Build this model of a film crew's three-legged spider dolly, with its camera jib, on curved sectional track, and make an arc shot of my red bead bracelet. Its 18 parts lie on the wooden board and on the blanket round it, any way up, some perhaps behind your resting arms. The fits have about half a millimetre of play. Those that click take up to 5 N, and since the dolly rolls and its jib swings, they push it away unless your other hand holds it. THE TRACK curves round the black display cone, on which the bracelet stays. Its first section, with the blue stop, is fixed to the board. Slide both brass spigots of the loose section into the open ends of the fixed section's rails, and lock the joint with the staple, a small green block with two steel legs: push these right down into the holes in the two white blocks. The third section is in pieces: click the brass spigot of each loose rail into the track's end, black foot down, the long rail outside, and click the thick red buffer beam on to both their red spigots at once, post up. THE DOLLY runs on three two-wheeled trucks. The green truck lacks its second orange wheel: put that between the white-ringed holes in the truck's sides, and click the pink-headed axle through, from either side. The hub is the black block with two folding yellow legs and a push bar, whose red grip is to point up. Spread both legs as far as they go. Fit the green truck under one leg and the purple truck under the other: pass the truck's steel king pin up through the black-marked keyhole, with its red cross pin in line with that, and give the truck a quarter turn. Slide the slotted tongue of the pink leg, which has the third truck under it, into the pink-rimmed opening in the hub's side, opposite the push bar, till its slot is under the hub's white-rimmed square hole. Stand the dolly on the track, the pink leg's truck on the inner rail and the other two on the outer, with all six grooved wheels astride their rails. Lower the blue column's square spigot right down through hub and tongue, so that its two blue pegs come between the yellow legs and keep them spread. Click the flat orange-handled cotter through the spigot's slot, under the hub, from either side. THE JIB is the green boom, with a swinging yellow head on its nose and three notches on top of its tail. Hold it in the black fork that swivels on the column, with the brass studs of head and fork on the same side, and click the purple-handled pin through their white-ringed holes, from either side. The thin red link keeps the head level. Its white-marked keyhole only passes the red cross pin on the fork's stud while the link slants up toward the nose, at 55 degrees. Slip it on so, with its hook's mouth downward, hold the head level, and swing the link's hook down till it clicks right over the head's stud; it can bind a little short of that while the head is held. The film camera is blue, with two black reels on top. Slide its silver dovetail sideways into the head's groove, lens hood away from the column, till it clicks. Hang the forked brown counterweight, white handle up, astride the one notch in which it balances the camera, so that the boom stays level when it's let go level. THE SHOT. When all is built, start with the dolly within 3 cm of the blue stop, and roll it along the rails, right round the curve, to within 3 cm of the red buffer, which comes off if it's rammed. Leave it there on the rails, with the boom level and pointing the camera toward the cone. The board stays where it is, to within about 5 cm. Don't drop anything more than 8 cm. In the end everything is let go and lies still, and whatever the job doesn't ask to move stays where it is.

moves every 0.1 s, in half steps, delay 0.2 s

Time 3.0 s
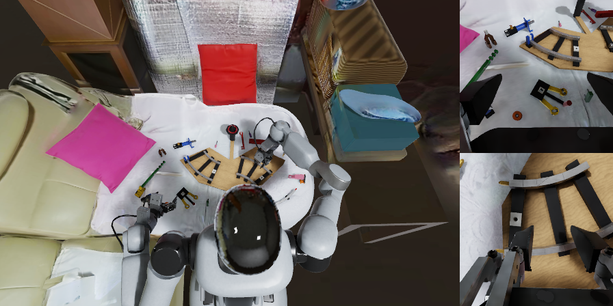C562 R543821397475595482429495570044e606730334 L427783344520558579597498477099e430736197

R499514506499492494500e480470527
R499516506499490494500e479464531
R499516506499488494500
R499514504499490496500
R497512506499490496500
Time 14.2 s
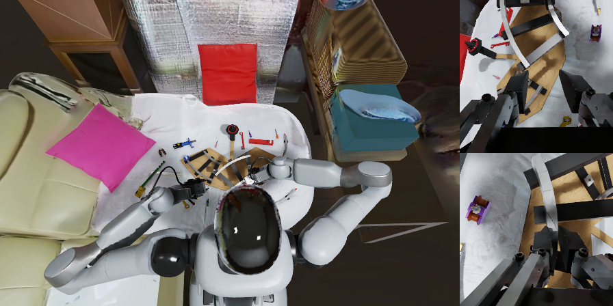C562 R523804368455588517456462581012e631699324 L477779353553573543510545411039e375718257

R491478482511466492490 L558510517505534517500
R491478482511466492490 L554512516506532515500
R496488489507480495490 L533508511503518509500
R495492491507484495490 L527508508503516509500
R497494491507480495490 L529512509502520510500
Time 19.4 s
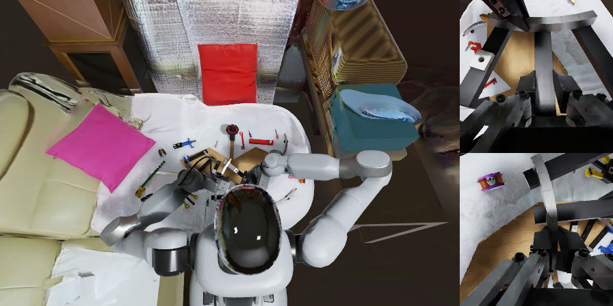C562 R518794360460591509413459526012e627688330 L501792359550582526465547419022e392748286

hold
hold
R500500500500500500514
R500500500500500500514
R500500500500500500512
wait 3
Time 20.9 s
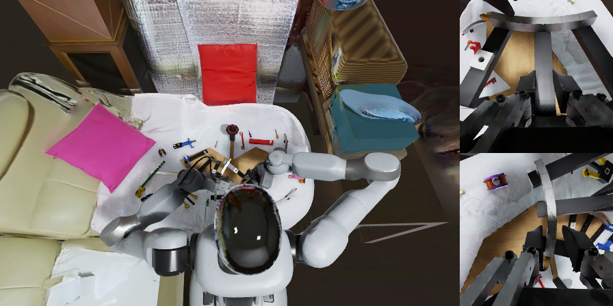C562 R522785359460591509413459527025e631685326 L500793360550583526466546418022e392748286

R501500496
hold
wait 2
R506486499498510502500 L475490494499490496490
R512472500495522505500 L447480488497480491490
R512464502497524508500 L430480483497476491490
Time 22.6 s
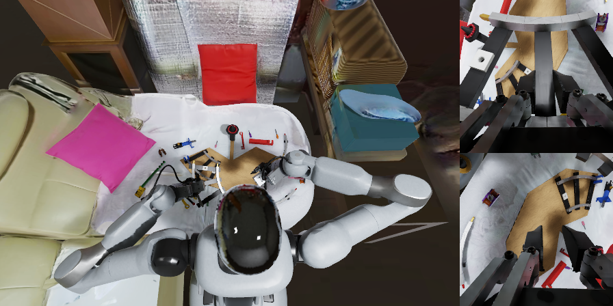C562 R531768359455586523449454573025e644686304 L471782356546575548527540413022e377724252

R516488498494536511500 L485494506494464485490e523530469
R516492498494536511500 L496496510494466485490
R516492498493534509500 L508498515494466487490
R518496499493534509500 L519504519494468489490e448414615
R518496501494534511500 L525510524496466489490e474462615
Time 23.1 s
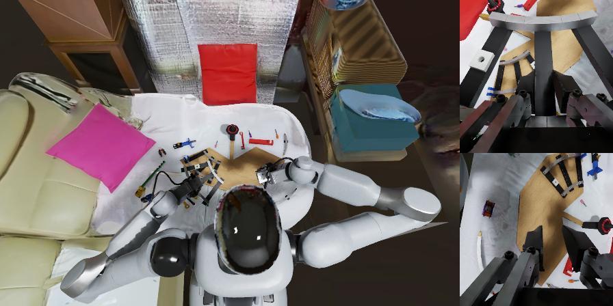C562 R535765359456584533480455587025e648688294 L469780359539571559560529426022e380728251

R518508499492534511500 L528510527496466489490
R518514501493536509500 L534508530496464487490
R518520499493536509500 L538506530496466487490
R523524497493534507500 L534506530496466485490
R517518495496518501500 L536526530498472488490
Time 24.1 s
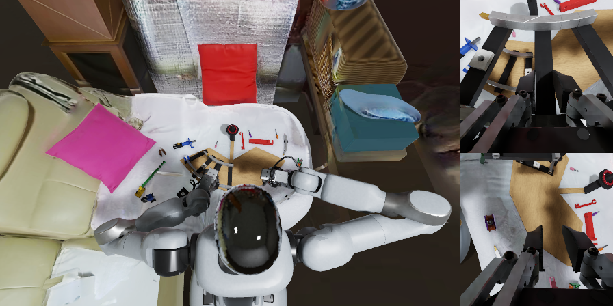C562 R541768360462582543522463590025e648680291 L484790372518570570593511465022e389744286

L517548511496494497490e515506535
L516544517498492500490
L525552520500490498490
Re495476505 L536566518499490496490
Re493468509 L517550511498492500490e525514524
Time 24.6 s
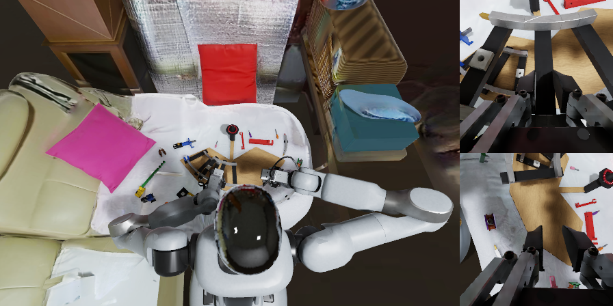C562 R541768360462582543522463590025e648677292 L493803376515570570596506473022e397752292

L518548513498492500490e524512526
L525552520500490498490
L533564519499490496490
Re491468509 L517548511498494500490
Re488460512 L516548513498492500490
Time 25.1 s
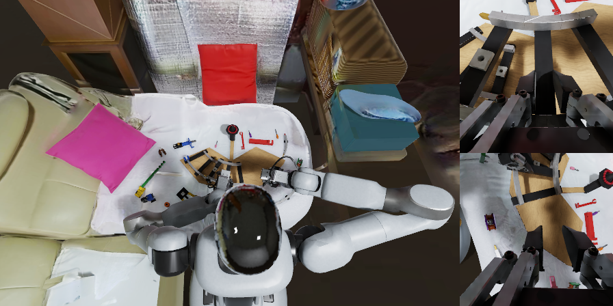C562 R541768360462582543522463590025e646672293 L500816379512571570598502481022e408759296

R504502499 L526556518501490496490
L530564515499490496490
Re489468508 L515550510498494500490
Re484458512 L513538510498494500490
R504502501 L513534510e530518492
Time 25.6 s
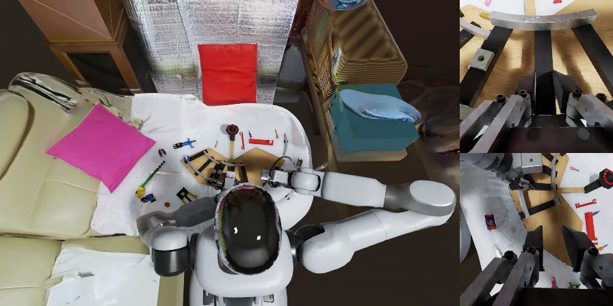C562 R541768360462582543522463590025e644666295 L506829383508571569599500488022e418766297

L513532508500496500490e528518490
Re484468510 L505528505
Re480460513 L505522505500496500490
R506502501 L507516505
L508514503
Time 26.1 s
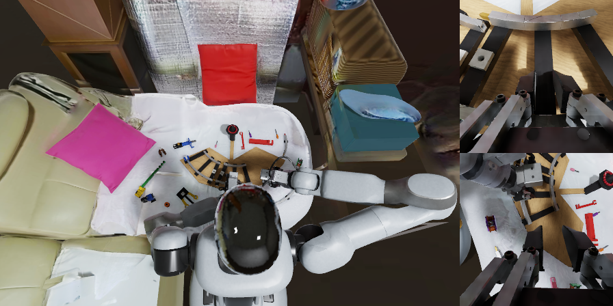C562 R541768360462582543522463590025e641659297 L509835385506572569600499492022e424769296

Re484472510 L503512505500498498490
Re480464511 L506514503
L506514503
L504510503
L502506502
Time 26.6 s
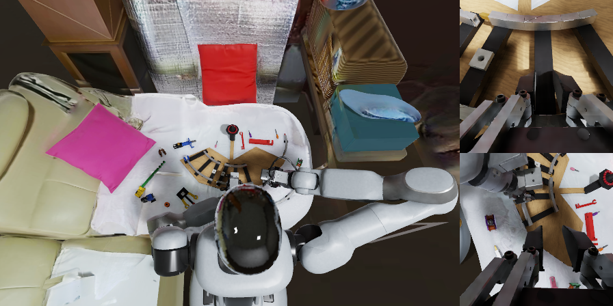C562 R541768360462582543522463590025e638654299 L510837385506572569600498493022e426769297

Re491486505
Re491486505
hold
hold
hold
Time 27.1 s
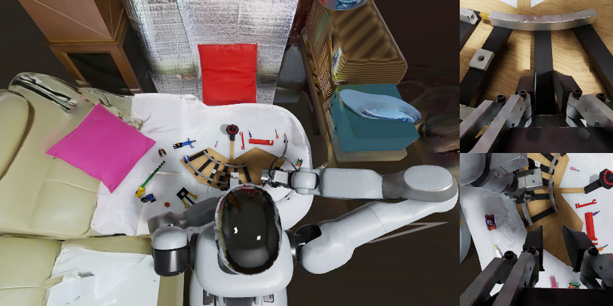C562 R541768360462582543522463590025e637652299 L510838386506572569600498493022e426770297

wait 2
L498502500
L494506499500498502490
L490510498
L490510496499498504490
L490506498
L490504500
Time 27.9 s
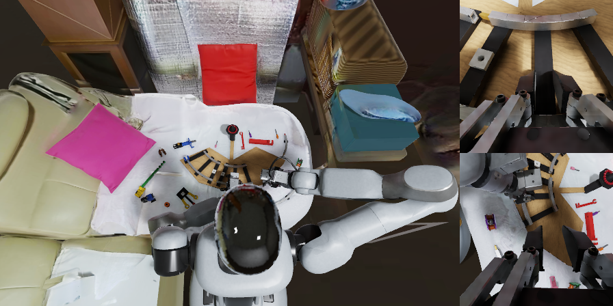C562 R541768360462582543522463590025e637652299 L509839386504572569600499494022e426770297

L492502501
L492502501
L496500499
L496500499
L496500501
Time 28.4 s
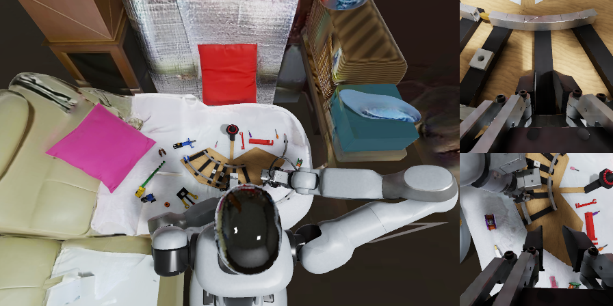C562 R541768360462582543522463590025e637652299 L509840386504572569600500494022e426770296

L496500501
L496500499
L496500499
L496500501
L496500501
L496500499
L496500499
L496500501
L496500501
L496500499
L496500499
L496500501
L496500501
L496500499
L496500499
L496500501
L496500501
L496500499
L496500499
L496500501
L494502501500500500506
L494502501
L490502502
L487500504
L483500505
L481500505
L483500505
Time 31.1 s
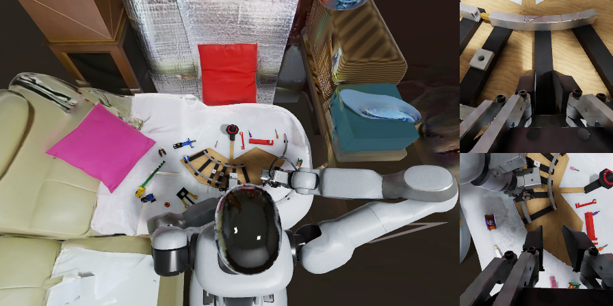C562 R541768360462582543522463590025e637652299 L508840386505572569600500494022e425769296

L483502505
L483502505
L481502507
L478502509
L478502509
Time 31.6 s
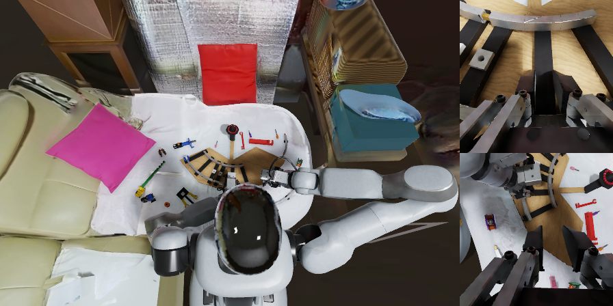C562 R541768360462582543522463590025e637652299 L505840387505572569600499493022e423768296

L483502505
L487502504
L490502502
L490502502
L490502502
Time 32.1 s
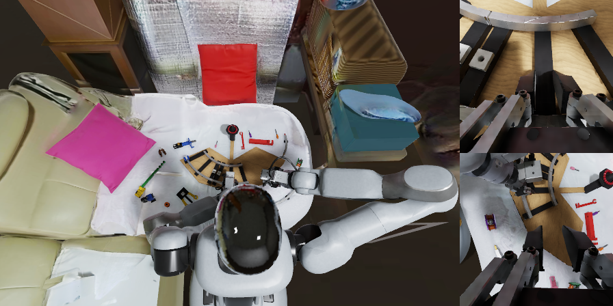C562 R541768360462582543522463590025e637652299 L503840388505572569600499494022e422768296

L492502501
L492502501
L494502501
L494502501
L494502501
L494502501
L494500501
L496500499
L496500499
L496502499
L496502499
L496500501
L496500499
L496502499
L498500500
L500500500
L500500500500500500514
L500500500500500500514
L502500500500500500511
L506500499
L507500497
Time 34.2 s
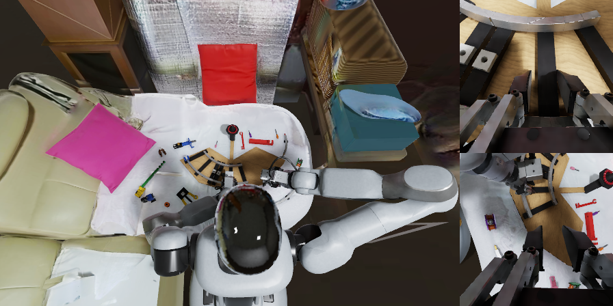C562 R541768360462582543522463590025e637652299 L502840388504572569600500494035e421768296

L509500497
L509500497
L507484483
L507468469
L508454461
L510448459
L514466474
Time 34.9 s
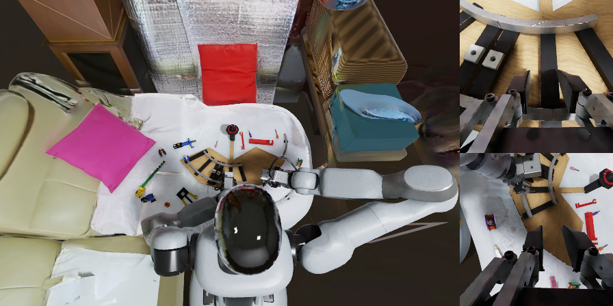C562 R541768360462582543522463590025e637652299 L501833384503572570600501495035e420767295

L516488486e504506486
L509502493e506508489
L511502494
L511500494
L511500494
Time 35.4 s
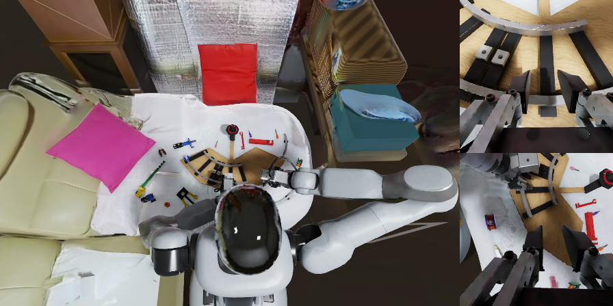C562 R541768360462582543522463590025e637652299 L501830382503572570600500495035e418767293

L511500494
L511500496
L511500496
L507500495
L507500495
L507500497
L507502497
L507502497
L507500497
L507500497
L507502497
L507502497
L507500497
L507500497
L507502497
L507502497
L507500497
L507500497
L507502497
L486492476492502501509
L467484454482504501509
L464478456484504500507
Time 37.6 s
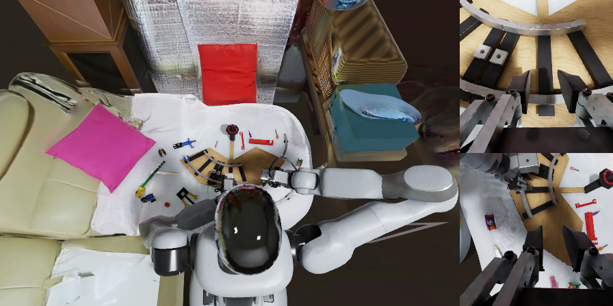C562 R541768360462582543522463590025e637652299 L499830378504575566600501494040e415766291

L470478457484504500500
L464486446480504501500
L466486456484504500500
L466492456484504500500
L462498448480504501500
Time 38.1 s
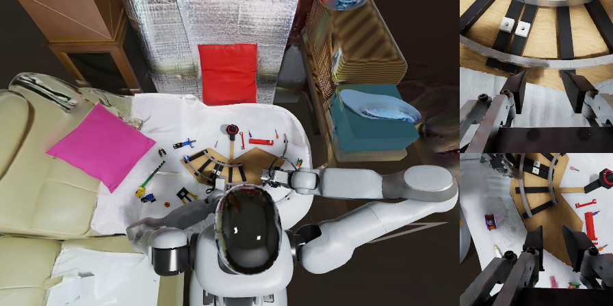C562 R541768360462582543522463590025e637652299 L489826368504584554600501491044e406761289

L463498454482504501500e454458507
L464500456482504499500e451450515
L462504458484504502500
L466506458484504502500
L486504474490504498500e476468512
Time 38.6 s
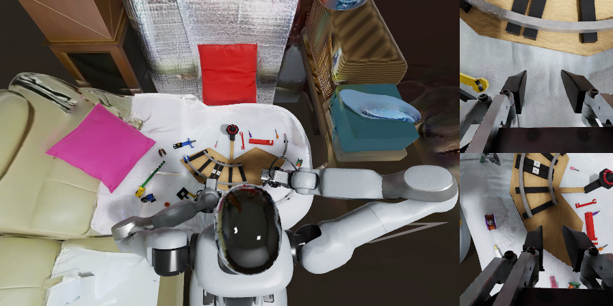C562 R541768360462582543522463590025e637652299 L478827356504592539599501488044e396752288

L487504482494502499500e477464519
L485508477492502501500
L486508476490502500500
L491506480492502499500
L492506487496502499500e485472518
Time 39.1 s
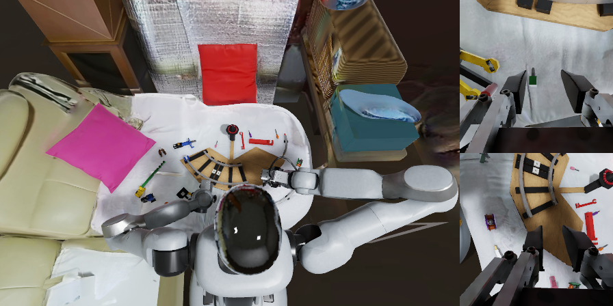C562 R541768360462582543522463590025e637652299 L473829350504595530599500486044e390744290

L494504489496502499500e486470524
L494504489
L496504489496502499500
L496506485494502499500
L496504487e494482515
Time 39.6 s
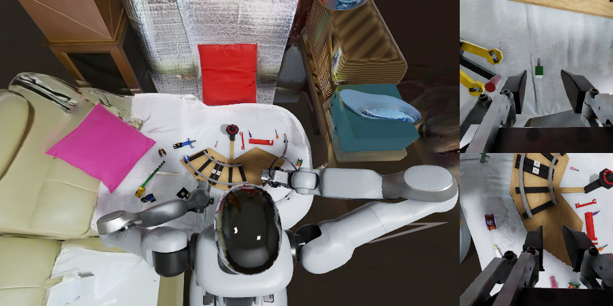C562 R541768360462582543522463590025e637652299 L470830347505596527599499485044e388740292

L497502493e495484517
hold
L505502495
L505502495
L505502497
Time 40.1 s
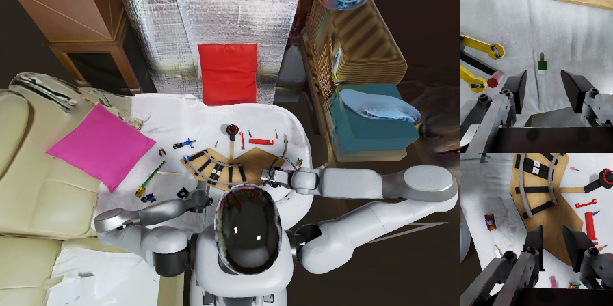C562 R541768360462582543522463590025e637652299 L470830346505596526599499485044e387738293

L505502497
L505502497
L505502497
L505502497
L504500499
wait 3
L500518500512500504485
L500536500521500505485
L502534484512502502489
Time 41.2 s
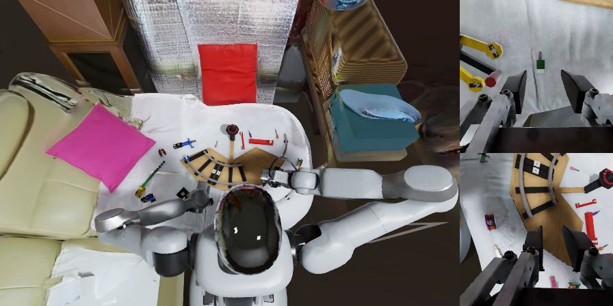C562 R541768360462582543522463590025e637652299 L470831348504595531599501485040e387738292

L500528490508500501500
L497524504510500502500
L499530496508502501500
L498518498
L498516498
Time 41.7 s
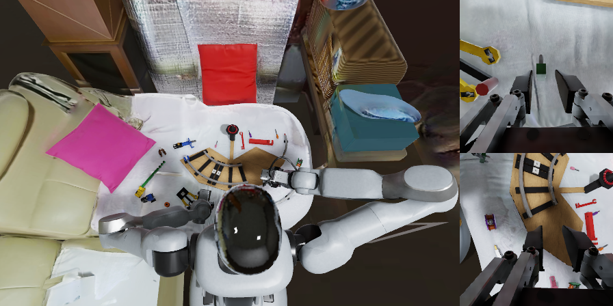C562 R541768360462582543522463590025e637652299 L470838347503591541599504484030e388741290

L499512504
L497514504
L499512504
L501512504
L499514504
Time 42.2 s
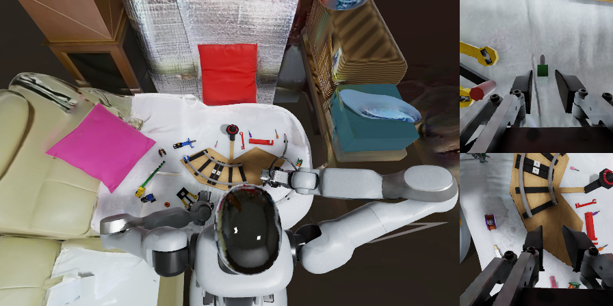C562 R541768360462582543522463590025e637652299 L470841348503591541599504484030e389742290

L500510502
L498504500500500502471
L500500498500500500471
L500500498500500500481
L498500498500500500490
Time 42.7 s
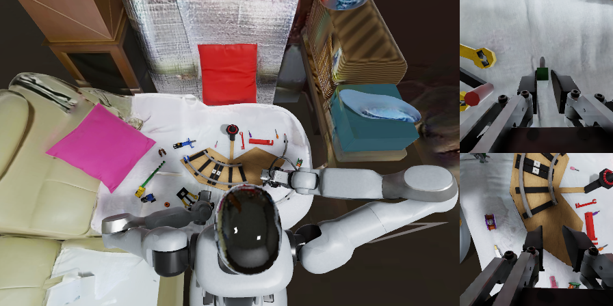C562 R541768360462582543522463590025e637652299 L470843349503591541599504484012e389743290

L498500498500500500490
L498502498500500500490
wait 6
L498478500
L498454500
L505438505
L507436507
L507462505
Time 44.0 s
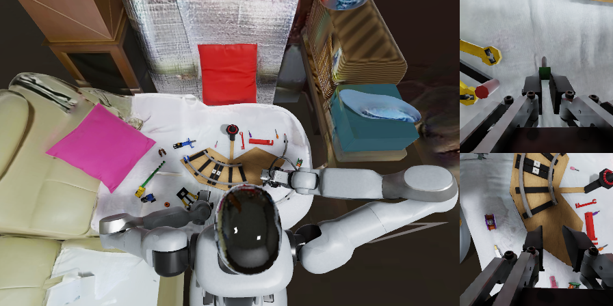C562 R541768360462582543522463590025e637652299 L469836348502591540599505485012e388741289

L505484507e501504496
L502496502
L504496503
L504496503
L504496503
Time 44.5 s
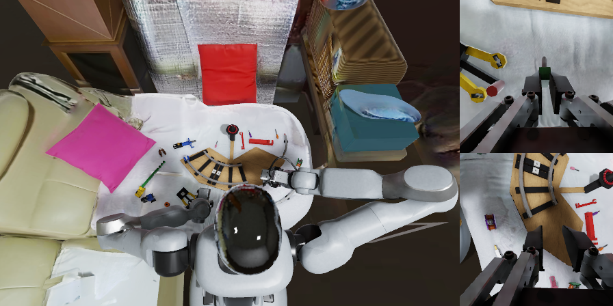C562 R541768360462582543522463590025e638654300 L470832348502591541599504485012e387740289

L504498503
L504498503
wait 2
R485508508508504513510 L509482518516508504490
R472516514514506526510 L517466535529516509490
R471532506514508530508 L523462532529518509490
R472536510515508531500 L521462534531518509490
R472542508514508530500 L520460538533518509490
R474544510514508530500 L521464536531518509490
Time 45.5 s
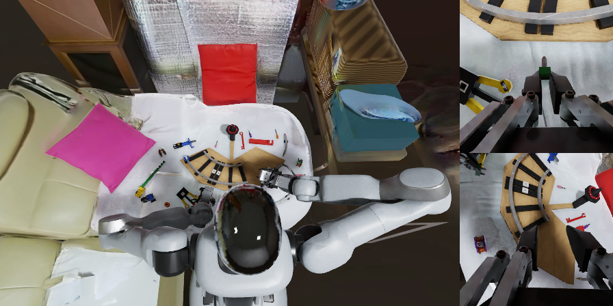C562 R535772364449566555534457583035e640665304 L473824357503579561595516475012e388741290

R474548512514508530500 L520462538531518509490
R474552512514508528500 L520464540531518511490e505508497
R472554514516508529500e472604560 L520464540533518511490e505508497
R472554514515508531500e467614554 L517466537531518511490
R474558514515508531500 L515470535531518511490
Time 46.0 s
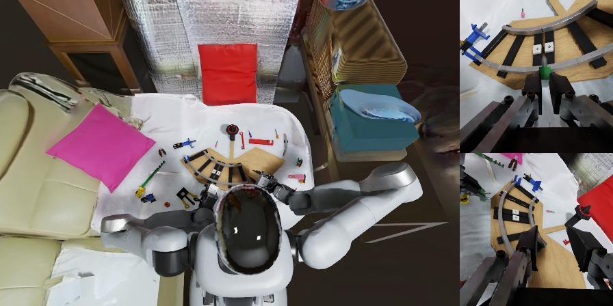C562 R526781368438540567552457574035e636686317 L478813368508558581588534467012e389742291

R474558514516506529500 L516464541533518509490
R473564516516506527500 L519470531531518511490
R475566518518508527500 L520470527530518513490
R473570518518508529500e445638489 L524474512528520514490
R475572518516508529500e447640465 L524476504528518516490e504506499
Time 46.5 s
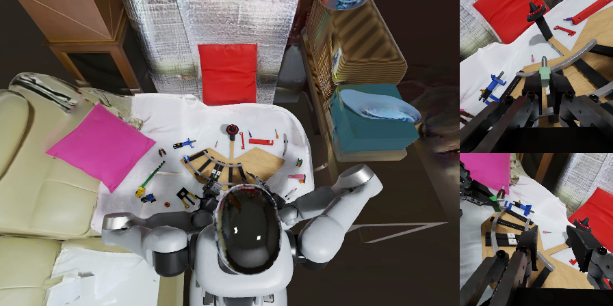C562 R518794371435510575568464564035e625714326 L484803376519533592578552465012e390742292

R492548515510508516500 L516488498517510509490e503508494
R500520510504504503500 L514490498517510509490
R503500507 L524476502526518514490
Re516510476 L528478500528520516490
Re519512471 L526476500530518517490
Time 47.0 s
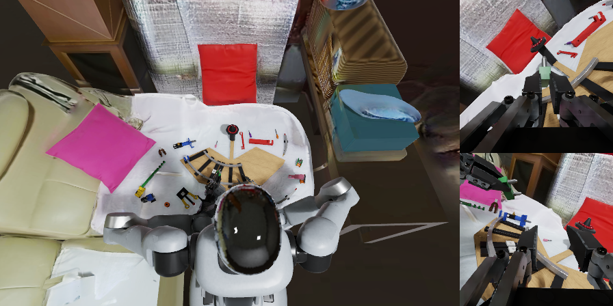C562 R515803373437496577574468559035e617734323 L491796377531513594565570469012e391743294

R506500503 L526476500530518515490
L526476502530518515490
L526474502530518517490e503498509
L528474502530520517490e501498506
Re509508483 L524476502530518517490
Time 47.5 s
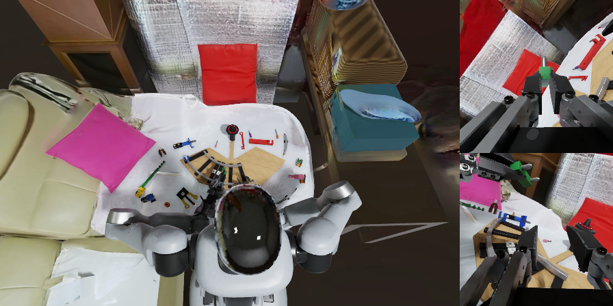C562 R515803374437496578575468559035e619735320 L498789376546494589551584479012e392742298

Re511508481 L524476504530518517490
L528474502530518517490
L528474502530518517490
L528474502530520515490
L526476502530520515490
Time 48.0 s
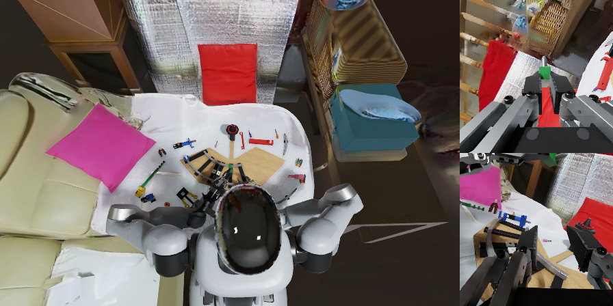C562 R515803374437496578575468559035e620736318 L506781375562479575536593496012e393740302

L526476504530518517490
L528474502530518517490
Re506506487 L526474502530518517490e503488519
Re506506485 L526478502530518517490e503488519
L516488502530516517490
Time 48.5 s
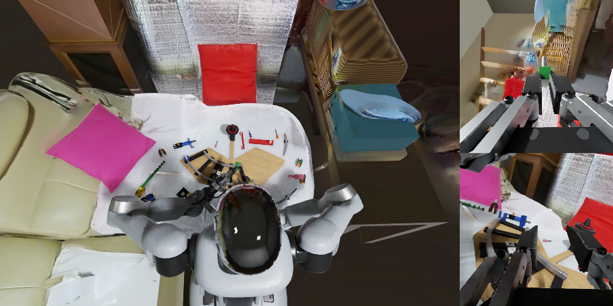C562 R515803374437496577574468559035e621736317 L514774374578471555523596517012e394737309

L512496500532516517490
L507510497532516517490
L505514497531516519490
L502516498531516519490
L502514498531516519490
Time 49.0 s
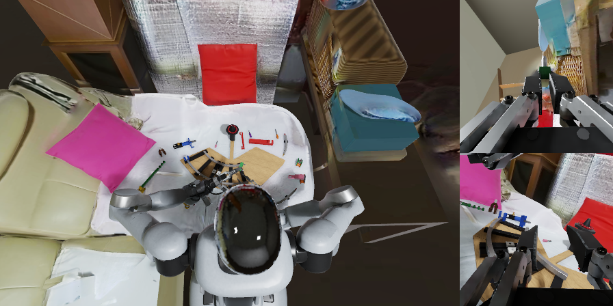C562 R515803374437496578575468559035e621737316 L518774372590471533514590541012e396733314

Re506506487 L504516499529514519490
Re506506485 L502514498529514519490e506490515
L505514495531516519490e506488515
L504512501532514517490
L501504504519508509490
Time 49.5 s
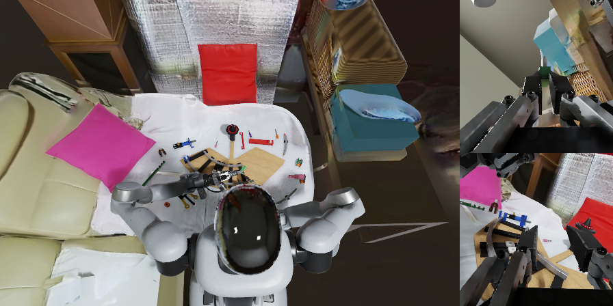C562 R515803374437496578574468559035e622738314 L520778369598482510507575565012e398730320

L500506500515508508490
L503512494520510513490
L504506501521510511490
Re504506488 L502506500521510511490
Re506506487 L503510496522512514490
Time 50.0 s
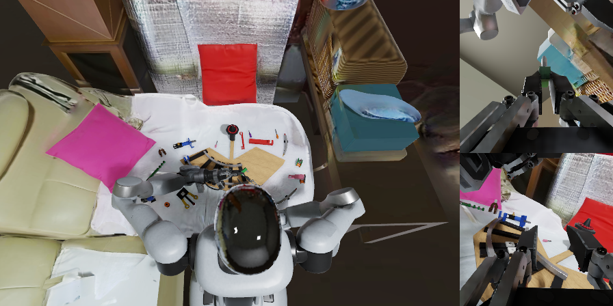C562 R515803374437496578575468559035e622738314 L521780369599490500507565576012e399727323

L502508498519508511490
L502502502509504505490
hold
hold
hold
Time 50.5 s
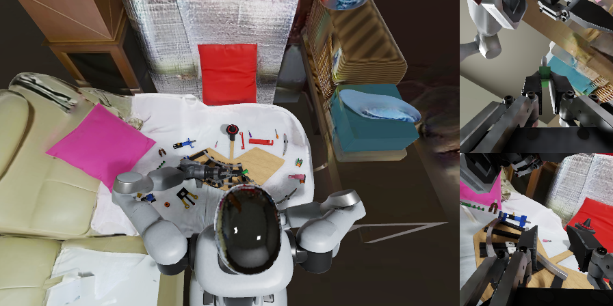C562 R515803374437496578575468559035e623738312 L521781368600497493507556583012e400723326

hold
L503506496513506508490
L505512493526514516490
L509508495532516517490
L509508493532516517490
L507512491530516517490
L507510493530516517490
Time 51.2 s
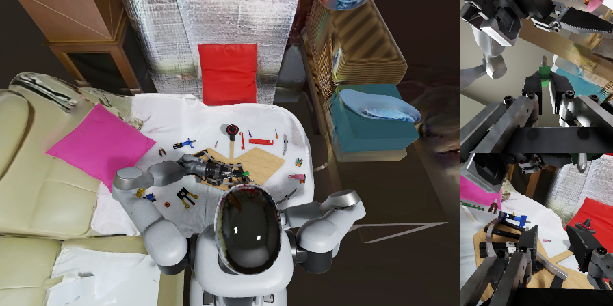C562 R515803374437496578575468559035e623738312 L522785366597515482512536593012e402717330

L507510491530516517490
L507508491532516517490
L502510498530518517490
L495508505530518515490e506476511
L487512518530516517490e507478509
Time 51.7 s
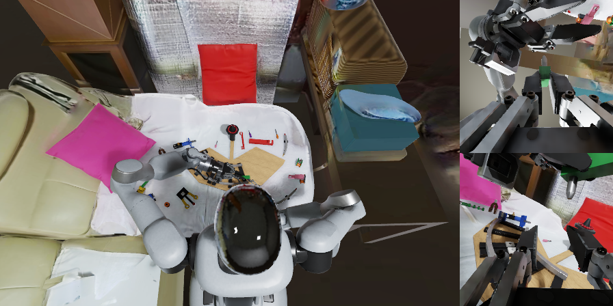C562 R515803374437496578575468559035e623738312 L523789364589537474523512597012e403709334

L482510526530516517490
L484510528530518517490
L482512528530518517490
L482514528530518517490
L482514528530516517490
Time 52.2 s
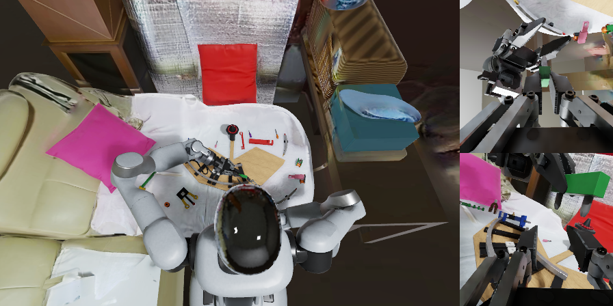C562 R515803374437496578575468559035e623738312 L518793369579556473537493593012e406702337

L482514526530516517490
L480512523530518517490
L482512522528518516490
L482512524528518516490
L490506511517512511490
